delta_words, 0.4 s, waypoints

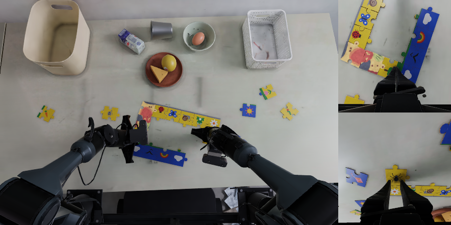R 162 811 86, 5 99 16, -97 1 22, 23. L -113 820 71, 35 94 5, 11 1 -99, 0. Camera 834, 0 98 21, 100 0 0

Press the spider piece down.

R left 1 down 3 away 1 tipaway 0 close 6 L left 2 down 4 near 3 tipnear 1 tipleft 1
